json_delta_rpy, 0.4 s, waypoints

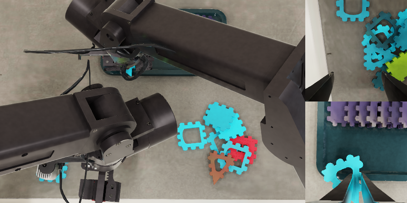R 341 54 51, 33 -1 -94, 2 -100 2, 11. L 136 94 69, 7 15 -99, 100 -8 6, 61. Camera -9 12 701, 37 0 -93, 0 -100 0

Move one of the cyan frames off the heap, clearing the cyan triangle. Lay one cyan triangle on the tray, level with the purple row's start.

{"right": {"position": {"x": 1.7, "y": 3.5, "z": -0.9}, "rotation": {"roll": 0.5, "pitch": -0.1, "yaw": 0.4}, "grip": 0.00}, "left": {"position": {"x": -2.8, "y": 2.3, "z": -0.7}, "rotation": {"roll": 0.6, "pitch": 0.9, "yaw": 0.5}, "grip": 0.68}}
